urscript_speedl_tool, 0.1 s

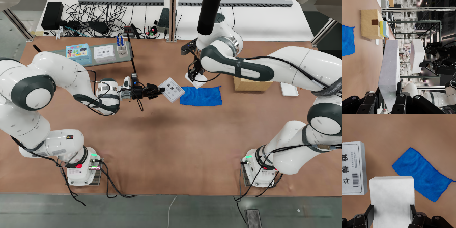R 153 812 574, -4 100 -2, 77 4 64, 59. L -27 895 536, 100 0 8, 0 -100 0, 25. Camera 1159, 2 91 40, 100 -2 0

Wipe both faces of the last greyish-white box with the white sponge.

speedl(in_tool([0.000, -0.147, 0.015, 0.00, 0.00, -0.08]), a=5) # right
rq_move(198) # right
speedl(in_tool([0.000, 0.000, 0.000, 0.00, 0.00, 0.00]), a=5) # left
rq_move(255) # left
